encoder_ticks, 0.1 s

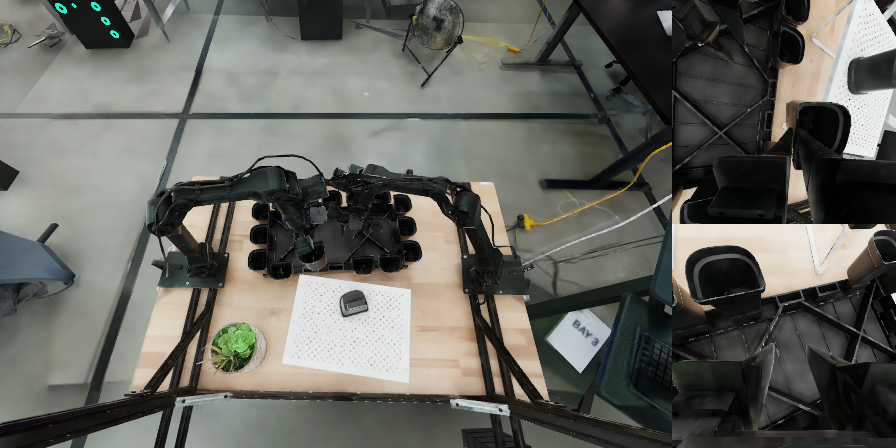R joints -25 129 109 -66 -30 -101, 114 -16 92, -45 26 -85, 26 95 16, 36. L joints 18 98 88 -69 25 1, 29 99 201, -36 -31 -88, -89 -17 42, 4. Camera -257 21 941, 43 1 -90, 2 -100 0
1765,3517,3290,1293,1704,896,36,2250,3161,3051,1264,2333,2054,4

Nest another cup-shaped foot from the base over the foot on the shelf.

1788,3317,3070,1492,1702,889,36,2296,3110,2996,1365,2462,1981,0
